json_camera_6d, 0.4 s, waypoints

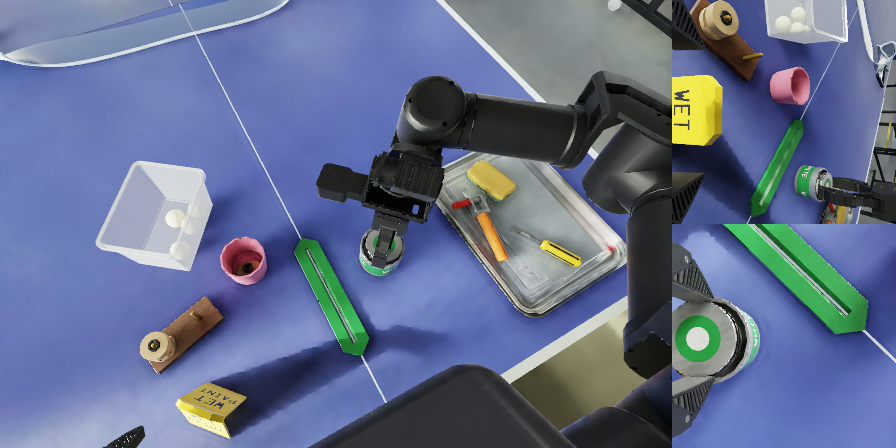R 95 40 734, 0 45 89, 30 -85 43, 72. L -223 307 539, 26 -47 84, 95 28 -14, 105. Camera 756, 0 -43 -90
{"right": {"position": [0.095, 0.040, 0.734], "rotation": [-0.954, -0.267, 0.134, 0.299, -0.853, 0.427], "gripper": 0.072}, "left": {"position": [-0.223, 0.307, 0.539], "rotation": [0.172, -0.835, -0.523, 0.949, 0.283, -0.139], "gripper": 0.105}}

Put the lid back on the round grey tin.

{"right": {"position": [0.095, 0.040, 0.738], "rotation": [-0.955, -0.265, 0.134, 0.297, -0.856, 0.423], "gripper": 0.084}, "left": {"position": [-0.223, 0.307, 0.539], "rotation": [0.173, -0.834, -0.523, 0.949, 0.283, -0.138], "gripper": 0.104}}
